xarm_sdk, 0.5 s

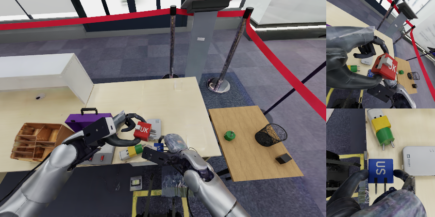R 396 -6 89, 8 50 -86, 100 -4 7, 44, tips 72 91 130, 62 147 131, 38 110 68, 21 117 74, -1 120 70. L 399 48 272, -23 -92 -32, -96 26 -6, 47, tips 54 -90 137, 45 -156 139, 17 -116 74, -1 -125 83, -22 -128 77. Camera 227 -33 638, 58 1 -82, -3 -100 -3
right.set_servo_cartesian([395.7, -5.5, 89.1, 175.6, -30.0, 90.0])
right.set_gripper_position(357)
right.move_thumb(72.5, 90.8, 130.4)
right.move_index(61.5, 146.5, 131.4)
right.move_middle(37.6, 110.3, 68.4)
right.move_ring(20.7, 116.8, 74.2)
right.move_little(-0.8, 120.1, 69.9)
left.set_servo_cartesian([399.2, 47.8, 272.4, -168.8, -70.7, -115.8])
left.set_gripper_position(388)
left.move_thumb(54.3, -89.8, 137.3)
left.move_index(44.7, -155.8, 138.8)
left.move_middle(16.9, -115.5, 74.4)
left.move_ring(-0.7, -124.6, 83.5)
left.move_little(-22.3, -128.0, 77.3)

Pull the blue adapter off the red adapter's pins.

right.set_servo_cartesian([395.5, 4.3, 46.6, 180.4, -29.8, 86.6])
right.set_gripper_position(245)
right.move_thumb(72.5, 90.6, 130.5)
left.set_servo_cartesian([403.6, 45.4, 259.1, -181.1, -71.0, -107.6])
left.set_gripper_position(276)
left.move_thumb(54.4, -89.0, 137.4)
left.move_middle(16.9, -115.6, 74.3)
